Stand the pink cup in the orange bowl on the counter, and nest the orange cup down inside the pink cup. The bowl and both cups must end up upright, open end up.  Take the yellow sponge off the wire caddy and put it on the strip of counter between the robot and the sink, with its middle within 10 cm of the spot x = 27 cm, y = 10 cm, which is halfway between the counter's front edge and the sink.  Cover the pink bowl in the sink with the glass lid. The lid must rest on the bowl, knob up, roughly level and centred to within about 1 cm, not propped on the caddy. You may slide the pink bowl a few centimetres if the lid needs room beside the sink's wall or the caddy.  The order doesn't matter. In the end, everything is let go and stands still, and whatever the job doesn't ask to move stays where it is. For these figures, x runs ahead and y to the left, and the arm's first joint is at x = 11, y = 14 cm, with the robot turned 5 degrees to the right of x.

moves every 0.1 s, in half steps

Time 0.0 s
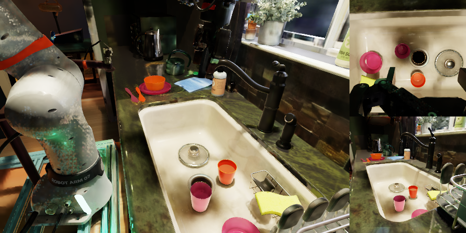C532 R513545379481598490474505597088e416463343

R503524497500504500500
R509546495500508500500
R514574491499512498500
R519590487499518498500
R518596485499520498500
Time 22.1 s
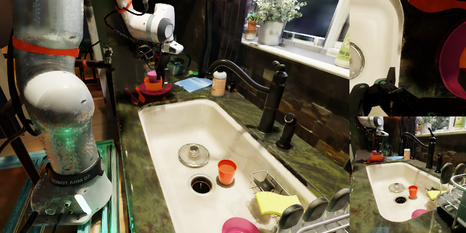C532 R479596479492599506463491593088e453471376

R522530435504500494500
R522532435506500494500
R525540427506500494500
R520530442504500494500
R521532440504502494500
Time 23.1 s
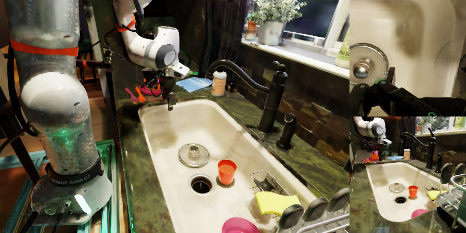C532 R488614454497599512467488594088e454469371

R533538437504504494500
R527530450504502494500
R531532451504502494500
R535536449504502494500
R543542442504504492500
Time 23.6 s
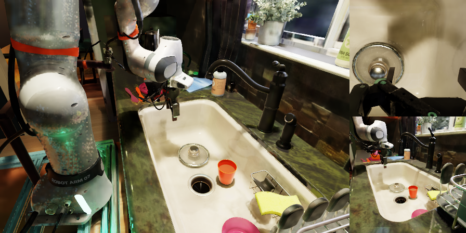C532 R493620443501599514471486595088e456469370

R535536456
R539540454501502496500
R543540455500502494500
R552544448502504493500
R541536460502502493500
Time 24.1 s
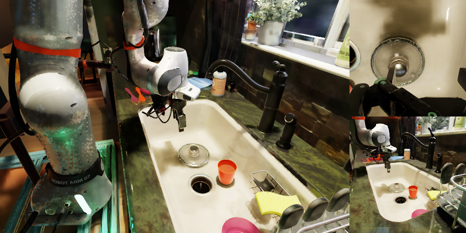C532 R501626431505599515475487596088e461471370

R541536460500502494500
R547536460500502494500
R555538453499504492500
R545532465499502492500
R547532464497502492500
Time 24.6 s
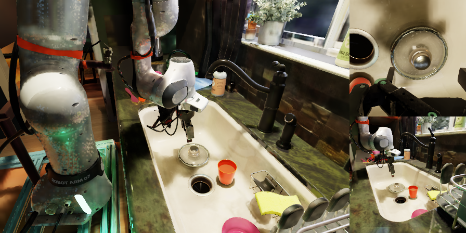C532 R510631421510598515480487597088e466474370

R551532463497502492500
R561532457497502491500
R552528467497500492500
R558528465495500491500
R565528467495500491500
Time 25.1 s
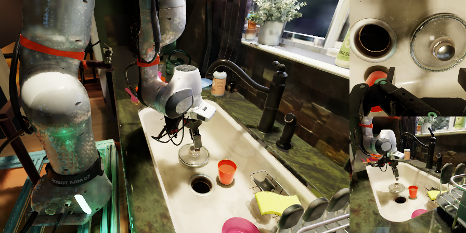C532 R518635411515598513485489598088e470476372

R575528461494500489500
R563524474495498491500
R568524472493498492500
R574524470493498492500
R582524467493498492500
